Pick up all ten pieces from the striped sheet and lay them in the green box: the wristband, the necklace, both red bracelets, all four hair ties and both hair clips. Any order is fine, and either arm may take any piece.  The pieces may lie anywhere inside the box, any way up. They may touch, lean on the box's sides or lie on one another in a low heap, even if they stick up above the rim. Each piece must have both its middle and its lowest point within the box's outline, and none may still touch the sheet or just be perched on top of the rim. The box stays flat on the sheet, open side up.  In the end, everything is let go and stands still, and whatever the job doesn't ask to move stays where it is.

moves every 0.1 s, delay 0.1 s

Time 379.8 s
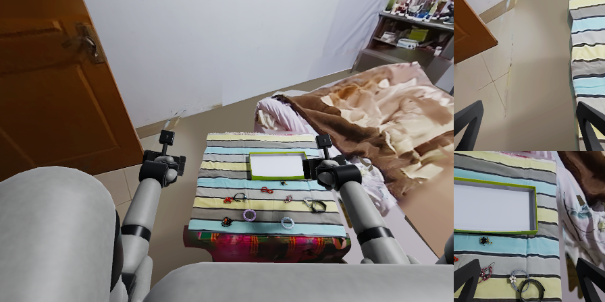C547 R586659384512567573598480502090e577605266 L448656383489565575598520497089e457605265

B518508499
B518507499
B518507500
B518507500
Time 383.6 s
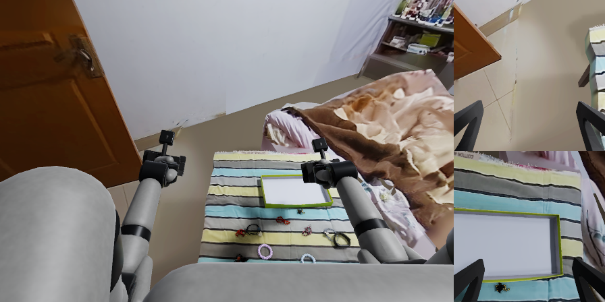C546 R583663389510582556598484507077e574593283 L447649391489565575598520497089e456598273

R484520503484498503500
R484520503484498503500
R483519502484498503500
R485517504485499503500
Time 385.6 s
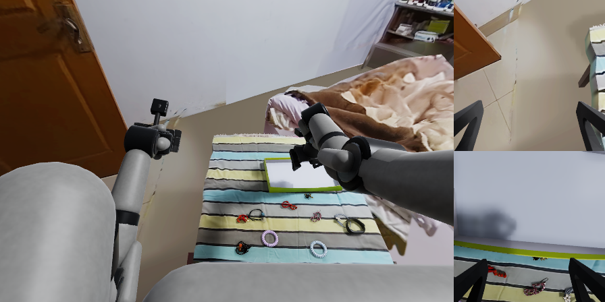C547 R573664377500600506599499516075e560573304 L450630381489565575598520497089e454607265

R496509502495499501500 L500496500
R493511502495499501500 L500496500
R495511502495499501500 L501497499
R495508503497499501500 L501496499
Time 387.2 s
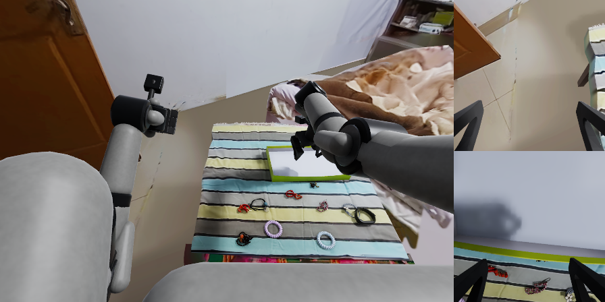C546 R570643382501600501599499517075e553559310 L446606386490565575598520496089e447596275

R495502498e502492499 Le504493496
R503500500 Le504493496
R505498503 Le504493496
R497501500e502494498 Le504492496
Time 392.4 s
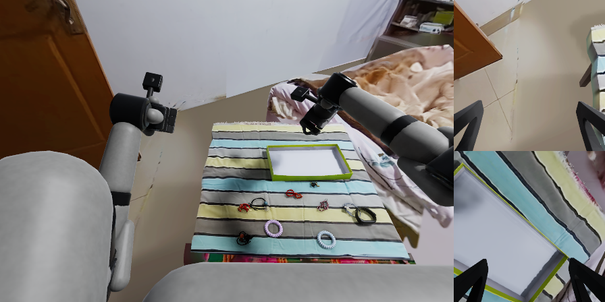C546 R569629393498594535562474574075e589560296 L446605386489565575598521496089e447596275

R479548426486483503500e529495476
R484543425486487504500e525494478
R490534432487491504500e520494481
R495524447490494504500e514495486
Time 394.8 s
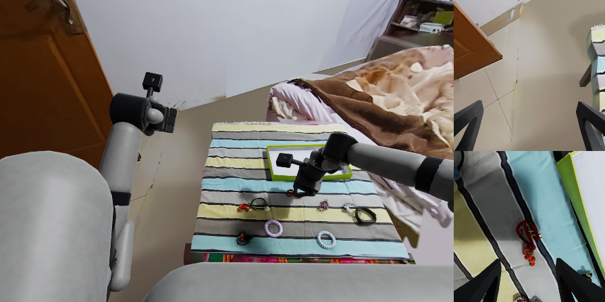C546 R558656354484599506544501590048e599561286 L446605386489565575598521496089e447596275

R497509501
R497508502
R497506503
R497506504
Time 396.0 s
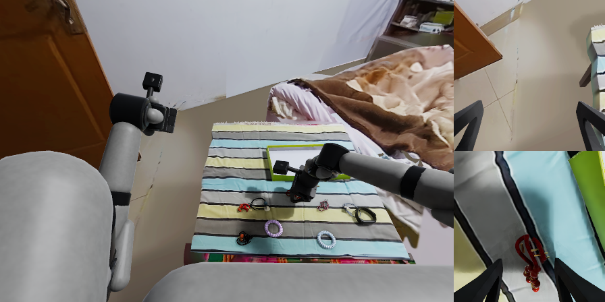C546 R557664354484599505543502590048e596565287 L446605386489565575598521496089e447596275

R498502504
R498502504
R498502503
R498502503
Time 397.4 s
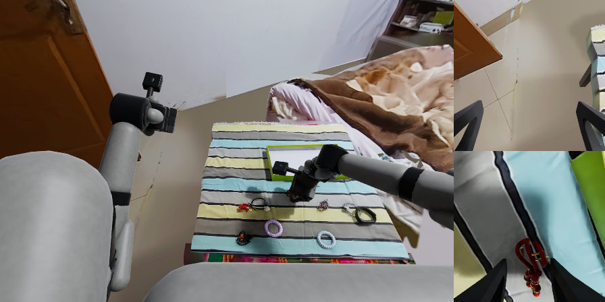C546 R557665354484599506543502590035e596566287 L446605386489565575598521496089e447596275

R500500500500500500492
R499500500500500500492
R499500500500500500492
R500500500500500500492
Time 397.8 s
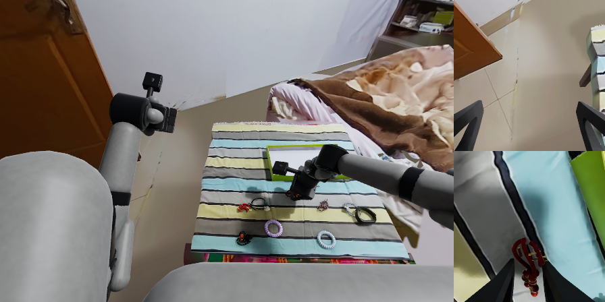C546 R557665354484599506543502590023e596566287 L446605386489565575598521496089e447596275

R500501500500500500492
R500501500500500500492
R500500501500500500492
R500500500500500500495
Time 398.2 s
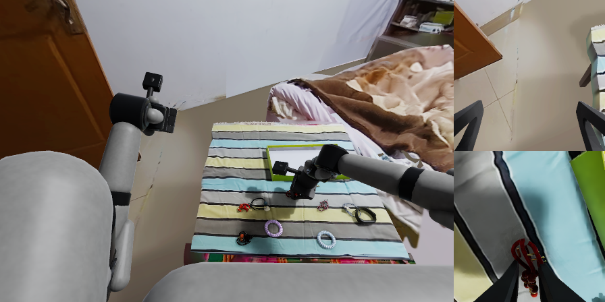C546 R557665354484599506543502590018e596566287 L446605386489565575598521496089e447596275

R500501500500500500495
R500501500500500500506
hold
hold
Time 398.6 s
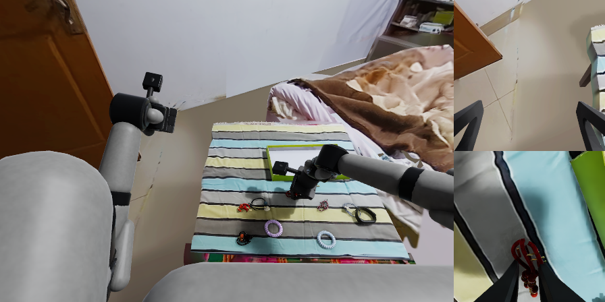C546 R557665354484599506543502590018e596566287 L446605386489565575598521496089e447596275

hold
R499488504500502500500
R499475508500503501500
R496469517503510503500
R501468525505517502500
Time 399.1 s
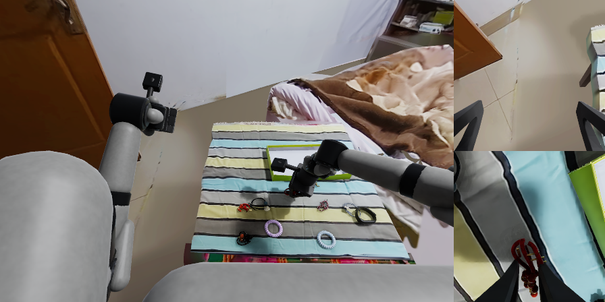C546 R555657357482598507549503587018e596565287 L446605386489565575598521496089e447596275

R500475526505518502500
R496479526504518503500
R492484528504518503500
R490488528503518503500
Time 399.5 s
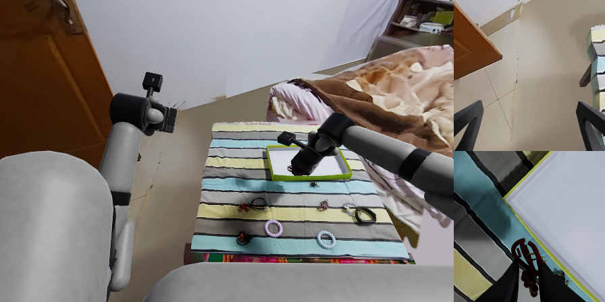C546 R556645370483596520571499570018e593566290 L446605386489565575598521496089e447596275

R491500529503518504500
R491508530504518504500
R491523519503517503500
R491530510502515503500
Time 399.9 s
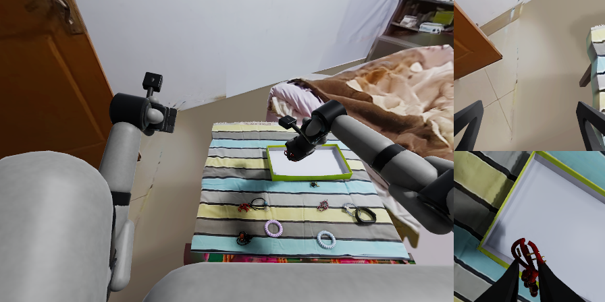C546 R554648383484594530589500546018e583574293 L446605386489565575598521496089e447596275

R494527503501510502500
R497521501501506501500
R498516502502504500500
R499515502501504500500
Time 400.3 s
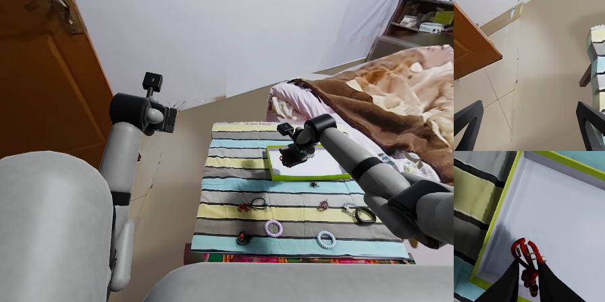C546 R553655384485593533592501539017e577579293 L446605386489565575598521496089e447596275

R499514501501503500500
R500512500
R500509500501502500500
R501509501
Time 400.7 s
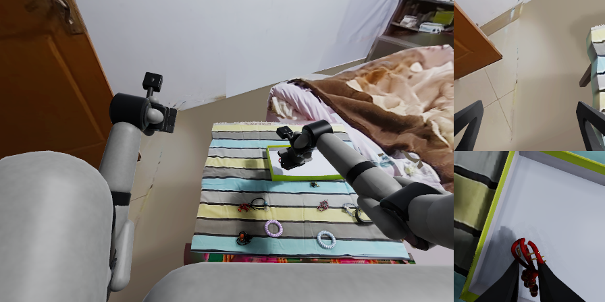C546 R553659384485593534593502536017e575580293 L446605386489565575598521496089e447596275

R501509501501503499500
R500509500
R499506501
R500504500500501500518
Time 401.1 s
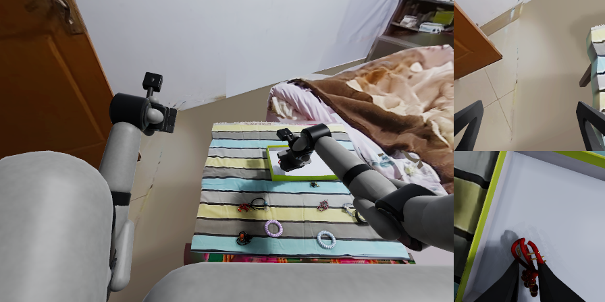C546 R553662385486593534594502534017e574581293 L446605386489565575598521496089e447596275

R501502501500501500518
R500502501501500500510
hold
hold
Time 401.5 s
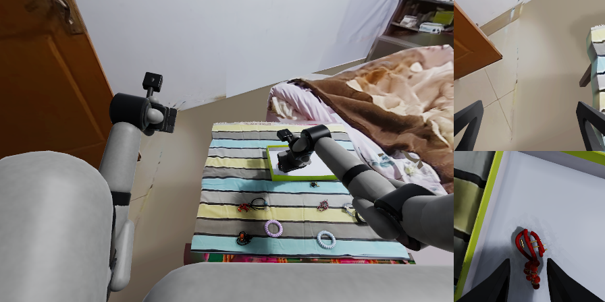C546 R553662385486593535594502533034e574581293 L446605386489565575598521496089e447596275

hold
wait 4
R498486499
R497472497500499500500
R493472489498491499500
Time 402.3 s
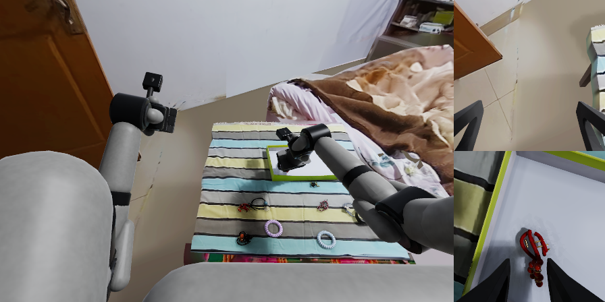C546 R551657384485592535594503534034e576581292 L446605386489565575598521496089e447596275

R491479482497484496500
R484487476496481497517
R483489476496481497517
R483493475496482497509
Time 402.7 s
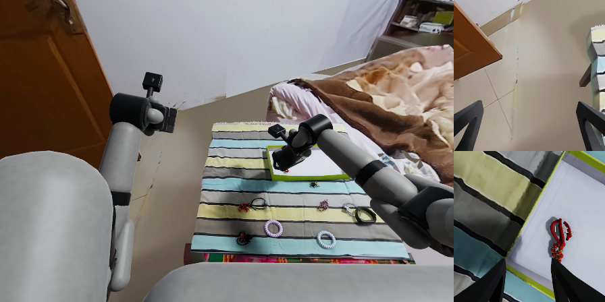C546 R544650375481594528582499557050e583578291 L446605386489565575598521496089e447596275

R483495475497482497500
R482497474497482497500
R482499475497481496500
R481499477497481497500
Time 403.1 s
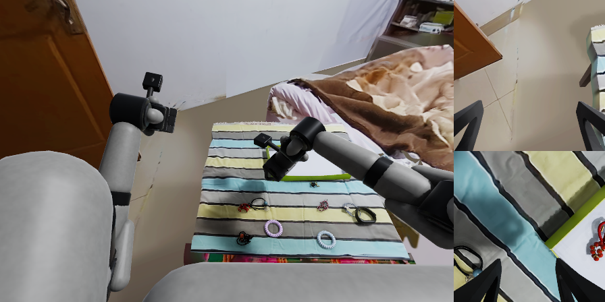C546 R535650364480596518564499577050e587572291 L446605386489565575598521496089e447596275

R480499478497482497500
R481500478498482497500
R479502477498481497500
R480503477497481497500
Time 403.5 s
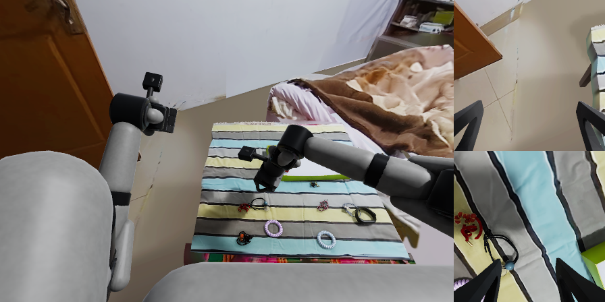C546 R526651353480598509541500591050e587567293 L446605386489565575598521496089e447596275

R482502480497483497500
R486500488498489499500
R488502491499494499500
R491505490499496499500
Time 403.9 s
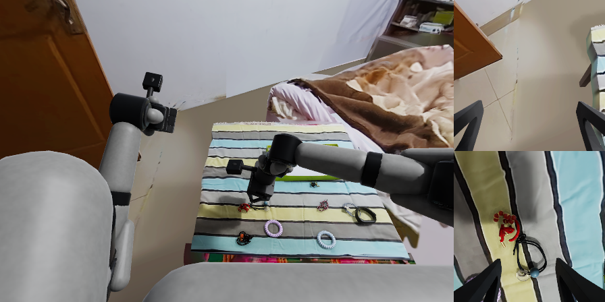C546 R520652347481598504525500597050e585564295 L446605386489565575598521496089e447596275

R490506488499497499500
R493505491
R494504493499498499500
R494504493
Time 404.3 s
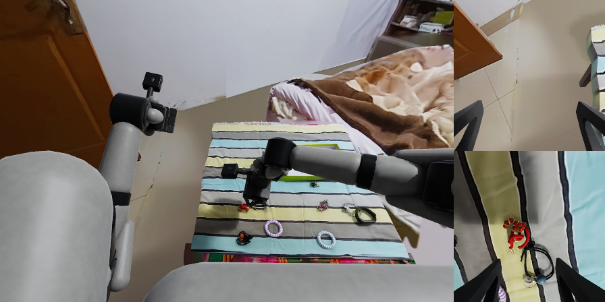C546 R517653344482598504521500598050e584565295 L446605386489565575598521496089e447596275

R495504493
R496504493499499500500
R496505492499498499500
R497504494
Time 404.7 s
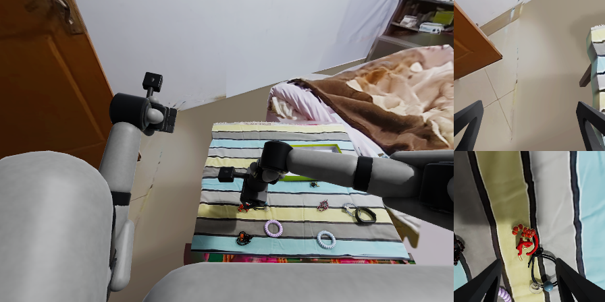C546 R515654342482598503519501598050e583566295 L446605386489565575598521496089e447596275

R498502497
R501501499
R502502499
R501502499
R501502499
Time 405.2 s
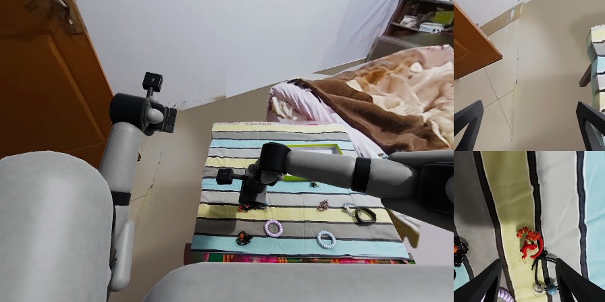C546 R515654342482598502519501598050e583566295 L446605386489565575598521496089e447596275

hold
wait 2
R499508501
R497515502
R496517501
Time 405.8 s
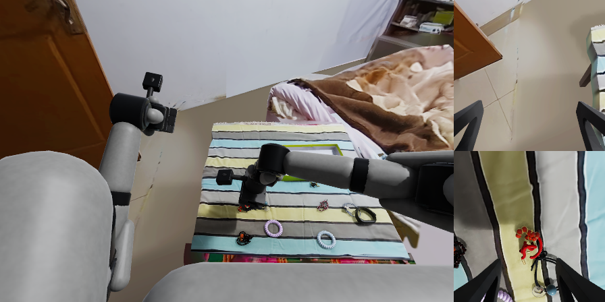C546 R515657342484599503519501598050e581567295 L446605386489565575598521496089e447596275

R495513500
R496510501
R497509501
R497508502
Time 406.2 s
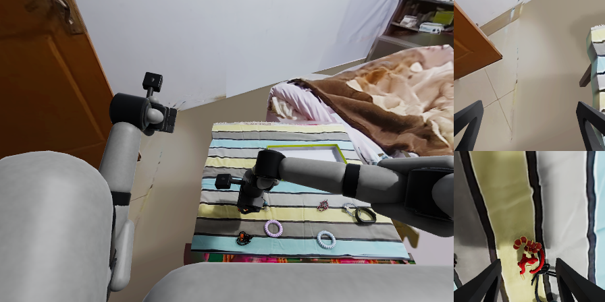C546 R514661342484599502519501598050e579569295 L446605386489565575598521496089e447596275

R497506502
R497506502
R497507501
R498505500500499501495
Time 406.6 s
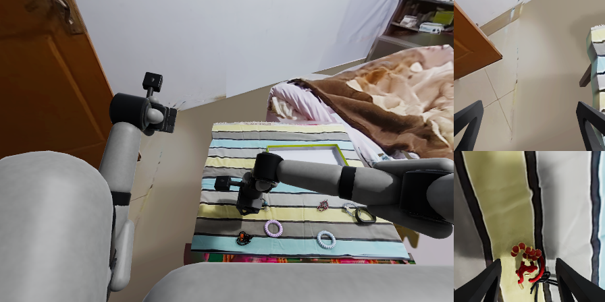C546 R513664342484599502519501598050e578570295 L446605386489565575598521496089e447596275

R498502501500499501495
R499501502500500501492
R499501501500500501492
R499500501500500501492
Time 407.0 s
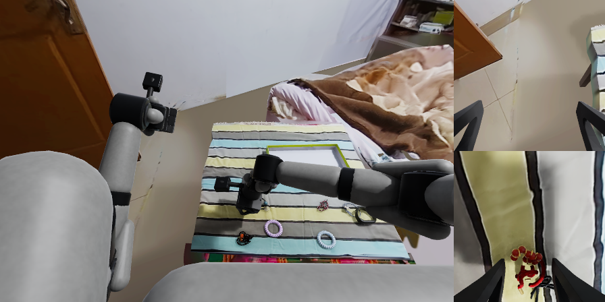C546 R513664343483599502518501598038e578571295 L446605386489565575598521496089e447596275

R499500501500500500492
R500501500500500500492
R500501500500500500492
R500501500500500500492
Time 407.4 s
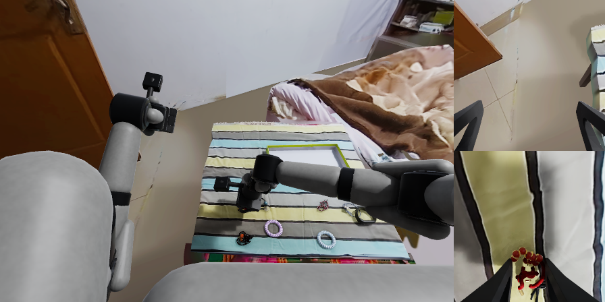C546 R513664343483598502518501598027e578571295 L446605386489565575598521496089e447596275

R500501500500500500492
R500501500500500500492
R500501500500500500495
R500501500500500500495
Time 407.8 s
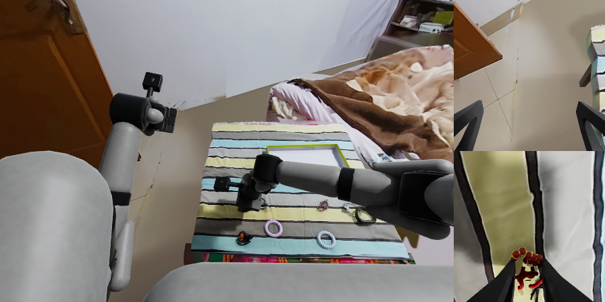C546 R513664343483599502518501598024e578571295 L446605386489565575598521496089e447596275

R500501500500500500506
hold
hold
hold
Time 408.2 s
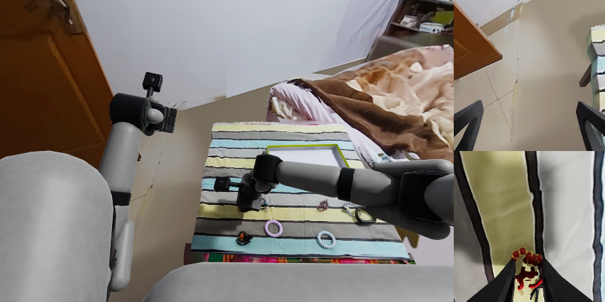C546 R513664342483598502518501598024e579570295 L446605386489565575598521496089e447596275

R506490505
R512479510
R521478516501505501500
R528482523502511503500
R526489518502511502500
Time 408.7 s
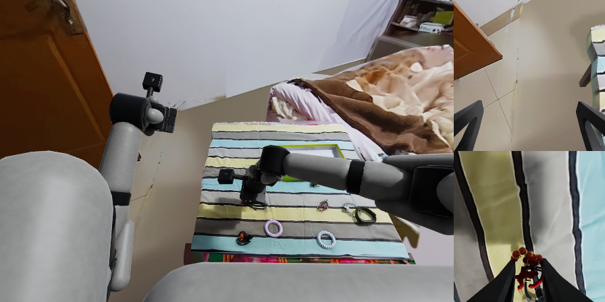C546 R518657348480598505524500597024e582567295 L446605386489565575598521496089e447596275

R527492518502511502500
R526492518502512504500
R523493517503511503500
R525495516503511503500
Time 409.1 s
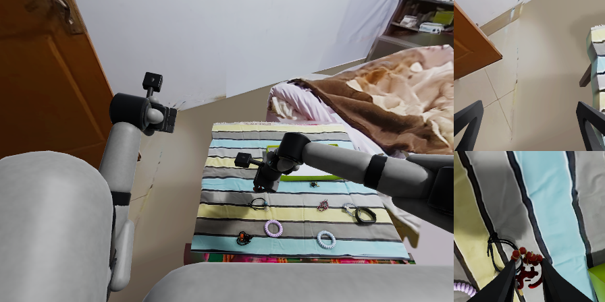C546 R529653357477597513541498591024e588567292 L446605386489565575598521496089e447596275

R524495517502513504500
R522495517502511503500
R525497517502511503500
R526498519502512504500
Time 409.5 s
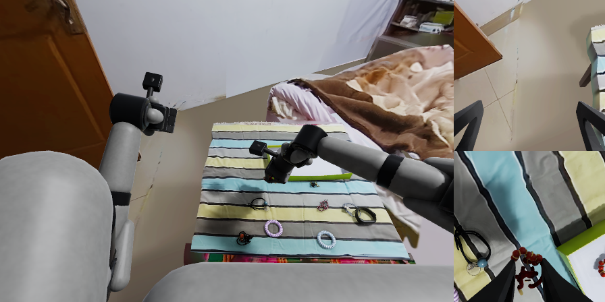C546 R535650364474595519553498585024e591568290 L446605386489565575598521496089e447596275

R526499517502511502500
R526499517503511502500
R526499519503513504500
R524500517502511503500
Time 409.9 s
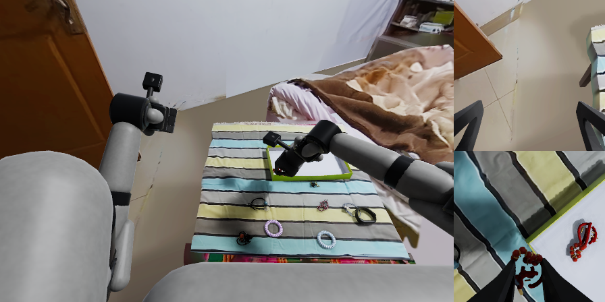C546 R546649372473592527566498575024e592569289 L446605386489565575598521496089e447596275

R525502516502511503500
R525503520503513504500
R523503517502511503500
R518507516502510504500
